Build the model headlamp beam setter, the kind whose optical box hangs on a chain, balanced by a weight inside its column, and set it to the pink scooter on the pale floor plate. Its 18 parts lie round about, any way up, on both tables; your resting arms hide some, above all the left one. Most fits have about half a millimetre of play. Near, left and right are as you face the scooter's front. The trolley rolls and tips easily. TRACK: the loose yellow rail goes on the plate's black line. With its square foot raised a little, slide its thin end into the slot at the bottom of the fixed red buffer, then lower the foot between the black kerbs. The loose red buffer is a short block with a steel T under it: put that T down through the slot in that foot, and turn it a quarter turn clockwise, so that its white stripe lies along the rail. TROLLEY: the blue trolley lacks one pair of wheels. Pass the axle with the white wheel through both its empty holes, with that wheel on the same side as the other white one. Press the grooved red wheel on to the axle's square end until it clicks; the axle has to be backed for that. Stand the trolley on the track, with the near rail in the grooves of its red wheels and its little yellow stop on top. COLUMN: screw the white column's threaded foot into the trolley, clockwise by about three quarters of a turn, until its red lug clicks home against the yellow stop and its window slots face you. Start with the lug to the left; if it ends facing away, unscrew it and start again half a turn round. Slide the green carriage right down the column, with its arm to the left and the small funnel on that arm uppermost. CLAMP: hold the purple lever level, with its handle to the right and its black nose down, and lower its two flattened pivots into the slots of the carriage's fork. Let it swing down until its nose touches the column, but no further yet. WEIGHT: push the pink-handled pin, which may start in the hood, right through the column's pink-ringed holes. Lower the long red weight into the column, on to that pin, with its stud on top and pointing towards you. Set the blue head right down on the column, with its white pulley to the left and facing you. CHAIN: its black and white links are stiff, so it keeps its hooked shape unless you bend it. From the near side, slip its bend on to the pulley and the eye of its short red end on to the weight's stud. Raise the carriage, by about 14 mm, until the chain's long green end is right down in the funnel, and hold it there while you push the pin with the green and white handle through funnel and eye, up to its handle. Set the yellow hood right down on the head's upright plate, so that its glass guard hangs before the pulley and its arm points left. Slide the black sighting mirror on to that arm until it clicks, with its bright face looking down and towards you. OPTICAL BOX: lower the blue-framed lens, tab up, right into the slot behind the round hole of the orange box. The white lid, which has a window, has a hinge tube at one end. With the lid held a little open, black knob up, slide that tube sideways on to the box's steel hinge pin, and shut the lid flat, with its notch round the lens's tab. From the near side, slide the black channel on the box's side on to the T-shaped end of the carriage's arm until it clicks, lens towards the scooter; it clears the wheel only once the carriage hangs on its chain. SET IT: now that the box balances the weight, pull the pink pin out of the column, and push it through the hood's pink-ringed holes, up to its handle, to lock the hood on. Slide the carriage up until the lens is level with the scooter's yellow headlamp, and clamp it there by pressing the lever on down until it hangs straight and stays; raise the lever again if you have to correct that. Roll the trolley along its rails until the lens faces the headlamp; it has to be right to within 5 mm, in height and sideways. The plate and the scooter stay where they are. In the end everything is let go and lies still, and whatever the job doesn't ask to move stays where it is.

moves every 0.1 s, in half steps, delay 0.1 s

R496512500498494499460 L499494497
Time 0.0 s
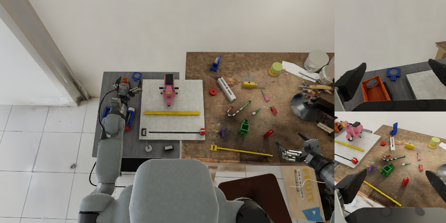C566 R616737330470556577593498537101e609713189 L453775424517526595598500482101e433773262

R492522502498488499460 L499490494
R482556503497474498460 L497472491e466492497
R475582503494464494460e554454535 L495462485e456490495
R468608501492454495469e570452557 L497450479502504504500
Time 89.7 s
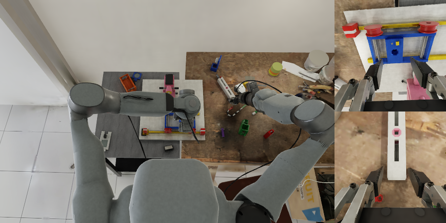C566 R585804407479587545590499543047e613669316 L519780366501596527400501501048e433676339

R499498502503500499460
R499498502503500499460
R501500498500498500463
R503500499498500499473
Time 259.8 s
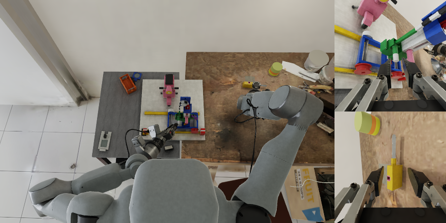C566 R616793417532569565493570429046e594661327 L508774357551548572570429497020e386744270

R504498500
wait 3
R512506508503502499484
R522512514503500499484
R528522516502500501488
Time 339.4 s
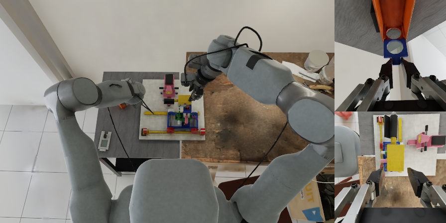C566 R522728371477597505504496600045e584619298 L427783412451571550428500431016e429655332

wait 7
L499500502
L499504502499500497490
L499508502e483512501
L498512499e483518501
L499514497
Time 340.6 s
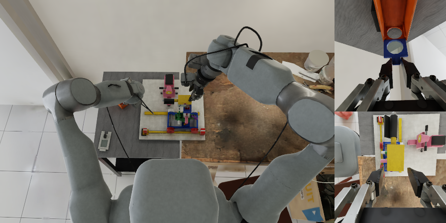C566 R522728371477597505504496600045e584619298 L427784413452571551428501431016e428656332

L500500500500500500490
L500500500
hold
hold
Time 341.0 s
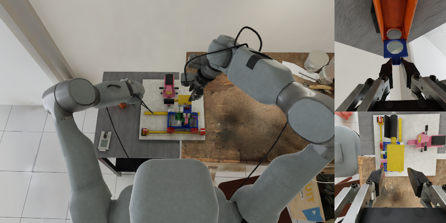C566 R522728371477597505504496600045e584619298 L427784413452571551428501431016e427657332

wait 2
L500502500
L500506500
L500508500
L500512500499502502490
L499514502
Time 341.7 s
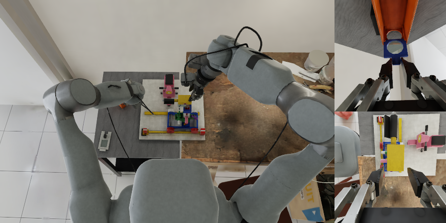C566 R522728371477597505504496600045e584619298 L427786413452571551428501431016e427658333

L500516500e485520502
L500510500e481518500
L499512497
L500512500
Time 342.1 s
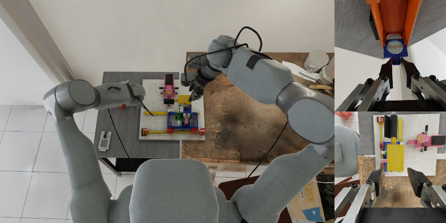C566 R522728371477597505504496600045e584619298 L427788413452571551427500431016e425662334

L497512501
L499512502
L499512502
L500512500e487516501
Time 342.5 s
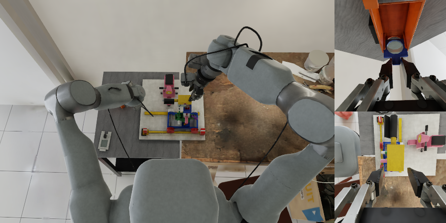C566 R522728371477597505504496600045e584619298 L427790413452571551427500431016e425663334

L500512500e486518500
L498514499
L500512500
L500510500
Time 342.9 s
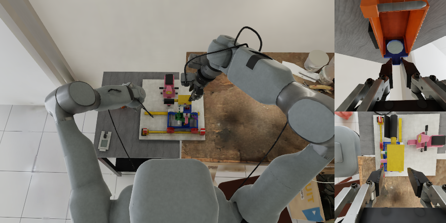C566 R522728371477597505504496600045e584619298 L427793413452571551427500431016e424666334

L500508500
L500506500
L500500500
hold
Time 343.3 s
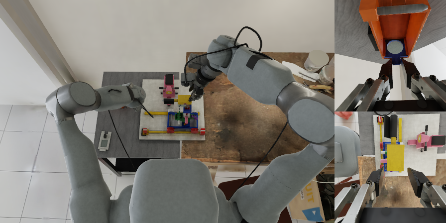C566 R522728371477597505504496600045e584619298 L427794414451571551427500431016e424667335

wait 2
L500500500500500500514
L500500500500500500509
L500500500500500500506
hold
L502496497
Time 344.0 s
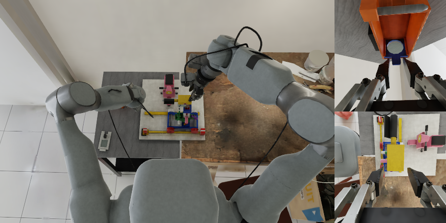C566 R522728371477597505504496600045e584619298 L427794413452571551427500431023e424666334

L504492493
L512480481498502499500
L518472471
L512476448486514496500e456464472
L505484429477524492500e431456456
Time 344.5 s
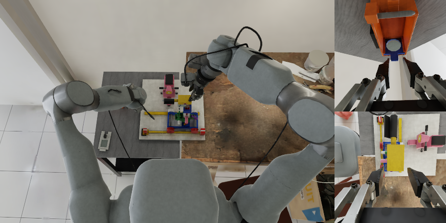C566 R522728371477597505504496600045e584619298 L429790409454572551425499434023e422662332

L486494408465532487500
L483500397459542486500
L470502391456544486500
L470502391455544485500
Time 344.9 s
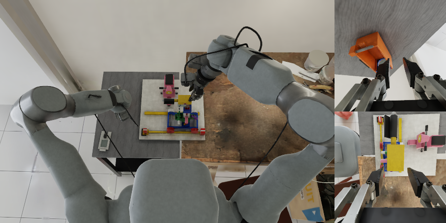C566 R522728371477597505504496600045e584619298 L428790391473588540410492457023e406654321

L466502393456544484500
L467502396458544485500e438490437
L468502401461540487500
L475502413464536486500
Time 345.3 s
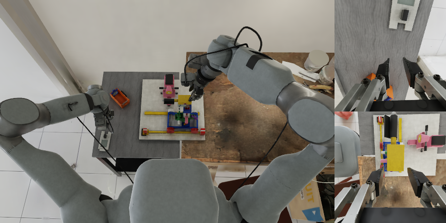C566 R522728371477597505504496600045e584619298 L423791365495599511400495497023e394649308

L479500444475524491500
L483500470486512496500e512486503
L493500488494506498500e518484509
L489498498
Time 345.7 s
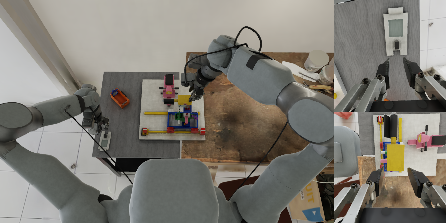C566 R522728371477597505504496600045e584619298 L420792356500600498400500510023e392649306

L496500502
hold
hold
L498512496502500501495
L498524489500498500495
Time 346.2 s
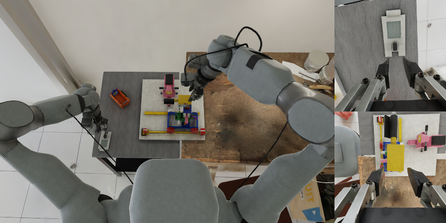C566 R522728371477597505504496600045e584619298 L420792357500600499400500510023e393648307

L498536477e521500523
L498538477e528496527
L494532480498502503500
L495522485
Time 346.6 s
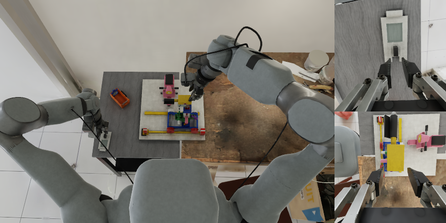C566 R522728371477597505504496600045e584619298 L419798354500600499400500509019e396648310

L499518490
L499518494e525496521
L500518496e530494524
L495516497
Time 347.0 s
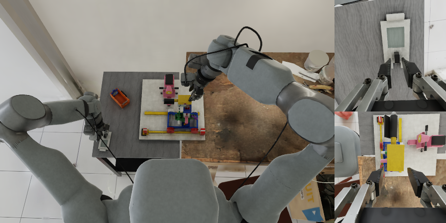C566 R522728371477597505504496600045e584619298 L420802353500600498400500510019e398649313

L495516497
L498516499
L499512502e522498517
L501506503e522494514
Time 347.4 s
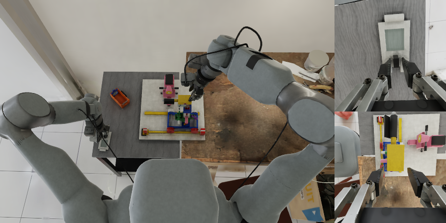C566 R522728371477597505504496600045e584619298 L420805352500600498400500509019e401650315

L494502501
L496500500
hold
hold
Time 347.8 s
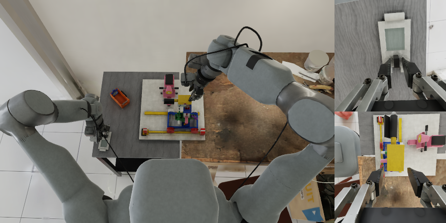C566 R522728371477597505504496600045e584619298 L419805352499600498400499510019e403649316

L499502502500500500481
L499502502500500500481
L499502502500500500489
L500502500500500500491e510498506
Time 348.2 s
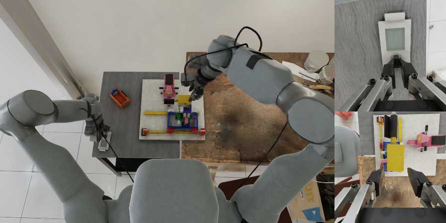C566 R522728371477597505504496600045e584619298 L419805352499600498400500510010e403649316

L500502500500500500491e510496506
L499502502500500500491
hold
hold
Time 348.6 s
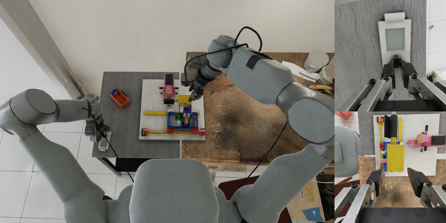C566 R522728371477597505504496600045e584619298 L419805353499600498400500510010e404649317

hold
R488506500503500499529 L500496500
R478510500507500500529 L500492500
R447520494515498495521 L500478507502496501491
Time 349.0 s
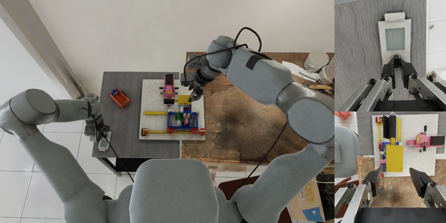C566 R521729371477597507504494600060e583618298 L419805353499600498400500510010e404648317

R424526489521498492506 L500468512503492502491e516472494
R399534480527492491500 L501464539508480503491e523472498
R391538480531492489500 L501466558511470505491
R386542477533490490500 L499468587517458506491
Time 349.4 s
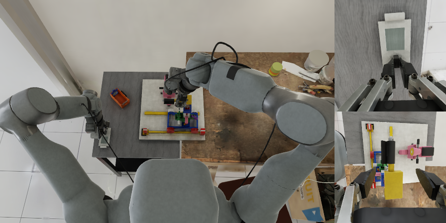C566 R505734371481595524503476597073e575616299 L420799357498600501400498498010e407644316

R385544476531488492500 L502470604522450507491
R393548479528488494500 L502472608522450507491
R395550482525488497500 L501476603519452507491
R412550489519492503500e450540556 L501480591517458506491
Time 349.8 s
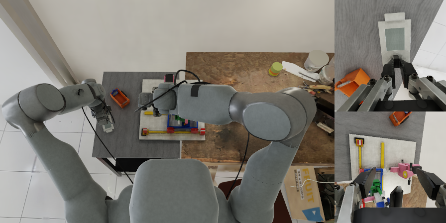C566 R483741370483588545496454589073e560617304 L420793376491599513407496463010e412644319

R423548491515494507500e477554566 L504482579516464505491e511518516
R439546494508498510500 L503488562511472505491e505518515
R447544494504498512500 L506490554509476501491
R451546502504502517500 L506492546508480503491
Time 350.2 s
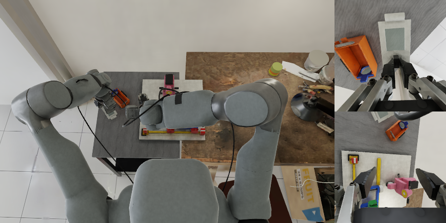C566 R469749370477582553496445583073e553627315 L420790391484597519419498441010e415646322

R449552505504504519500 L507490545508484503491
R450560508499506523500 L512494534506488502491
R452566512496508528500 L510496528504492500491
R462566518495512530500e530616564 L510498518
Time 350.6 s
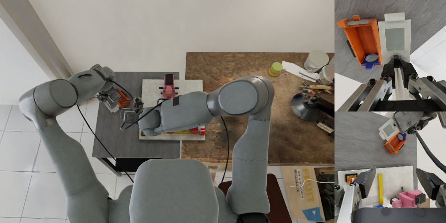C566 R457760372465575556510443582073e555644328 L422789399480596521427500432010e418648325

R471570519495514530500e543634563 L506498513
R474570519490518534500 L505500508
R475570520488518537500 L505500503
R482576531486524544500e557656527
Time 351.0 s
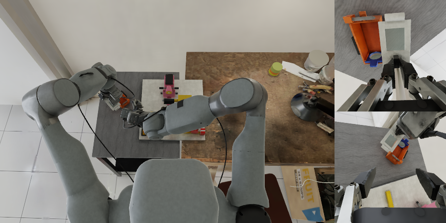C566 R452771376455569557529450582073e560665336 L422789400480596522427500432010e419649326

R492588538484530547500e564678515
R496594536478532550500
R496586536479530548500
R500574538482528543500
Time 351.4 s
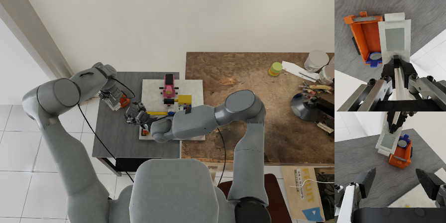C566 R449786383445558560558474578073e569693339 L423789400480596522427500432010e419649326

R500570533484526540500
R499548523490518527500
R504534517493512515500e485520497
R499510509497506508500e482494505
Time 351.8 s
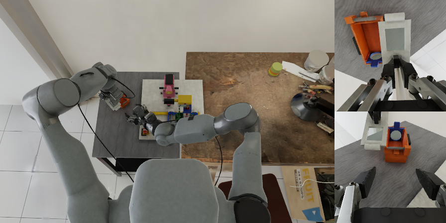C566 R450798389442551563572497569073e571711336 L423789400480596522427500432010e419649326

R498502503
hold
hold
hold
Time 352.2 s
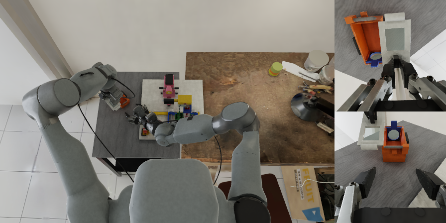C566 R449799390441550564573499568073e568710336 L423789400480596522427500432010e419649326

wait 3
R489500510
R480502520
R473502528498500499500
R473504528e462490507
R475502524e464488508
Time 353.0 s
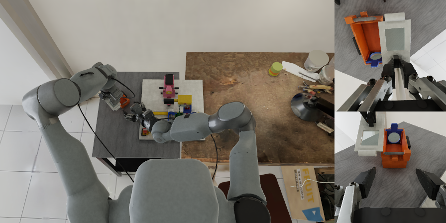C566 R445799393442550564574499568073e565710337 L423789400480596522427500432010e419649326

R486500517
R493506515
R491510511
R490512508
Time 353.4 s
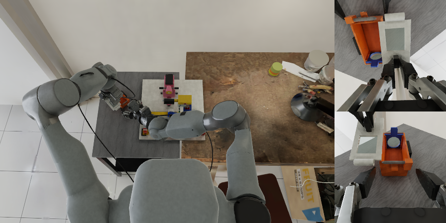C566 R442799397442550564574499568073e560709338 L423789400480596522427500432010e419649326

R492510505
R495508504e487494501
R493508503e486492503
R494506506
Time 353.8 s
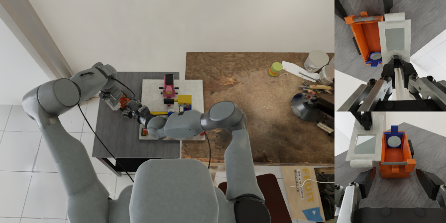C566 R441801398442550564574499568073e558710338 L423789400480596522427500432010e419649326

R496504507
R495504504
R496506500
R498506496
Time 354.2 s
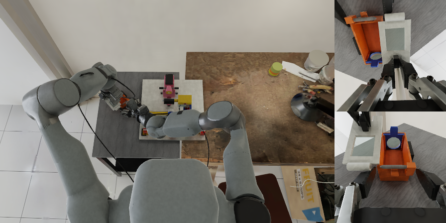C566 R440801400442550564574499568073e556709338 L423789400480596522427500432010e419649326

R499504497
R499504497
R500504496
R500504496
R500504496
R500504496
R499504497
R499502497
hold
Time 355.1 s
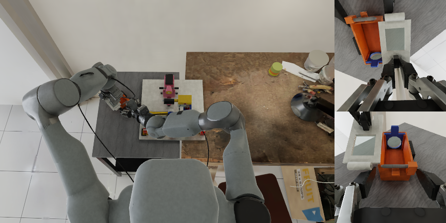C566 R440802400442550564574499568073e556710338 L423789400480596522427500432010e419649326

R501502498498500499460
R501502498498498499460
R500500500498498499460
R501498503500500500460
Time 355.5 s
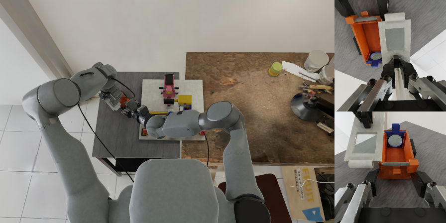C566 R440802399442551563573499568052e556710338 L423789400480596522427500432010e419649326

R501498503500502500460
R501498503500502500460
hold
hold
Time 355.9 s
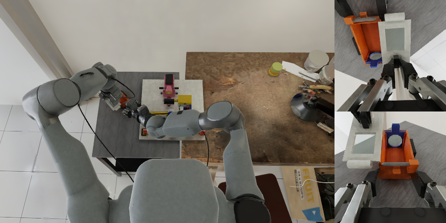C566 R440802399442551563573499568052e556709338 L423789400480596522427500432010e419649326

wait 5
L502500501497500501491
L504498505
L510498511498500499491
L510498511
L508500510
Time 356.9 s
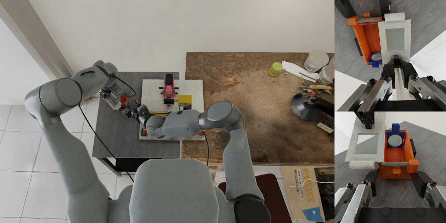C566 R440802399442551563573499568052e556709338 L424788401480596520427499432010e420650327

L509500508
L511500509
L509500508
L508500510
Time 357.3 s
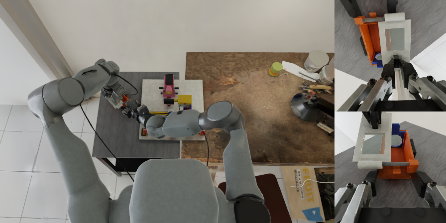C566 R440802399442551563573499568052e556709338 L426788403480596520427499432010e421651328

L509500508e495512504
L509500508e493512503
L511500509
L511500509
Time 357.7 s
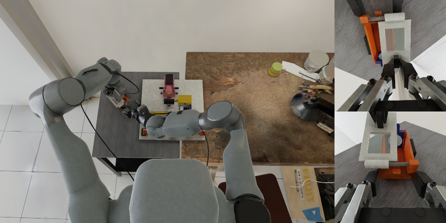C566 R440802399442551563574499568052e556709338 L427788405480596520427499432010e421652328

L509500508
L511500509
L511500509
L509500508
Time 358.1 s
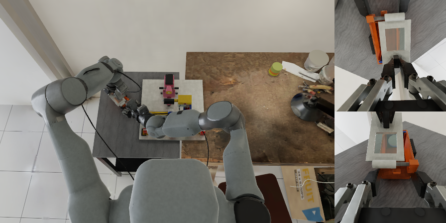C566 R440802399442551563574499568052e556709338 L429788406480596520427499432010e422653329

L509500508e493512503
L511500509e492514505
L513500509
L510500506
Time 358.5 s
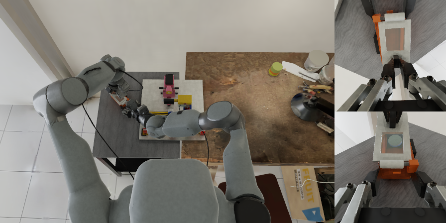C566 R440802399442551563574499568052e556709338 L431788408480596520427499432010e422655330

L510500506
L507500504
L503500502
hold
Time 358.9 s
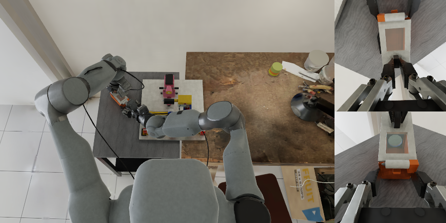C566 R440802399442551563574499568052e556709338 L432788409480596520427499432010e423656331

hold
L500504500495500497491
L500506500493500493491
L499510502490500489491
L497512501487500487491
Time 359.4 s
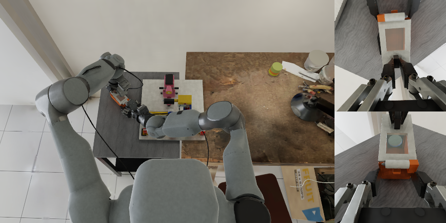C566 R440802399442551563573499568052e556709338 L431789409483597516427499432010e422658331

L497514501485500486491
L499514502485498486491
L499514502485498486491
L501514503485500486491
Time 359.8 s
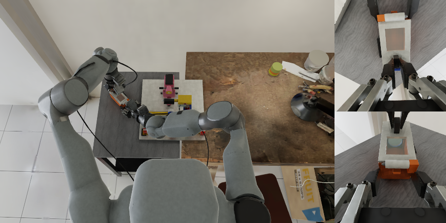C566 R440802399442551563573499568052e556709338 L431791409492600506427499432010e421664333

L501512503488500490491e488550507
L501510503491500492491e488544504
L503506502497500493491
hold
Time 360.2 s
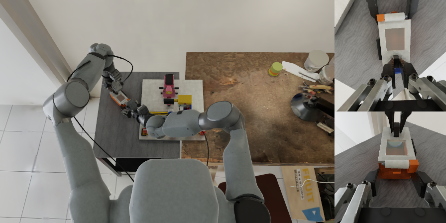C566 R440802399442551563573499568052e556710338 L431793409499600499426498432010e420672334

hold
hold
hold
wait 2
R500500500500498500514 L499500497499500502540
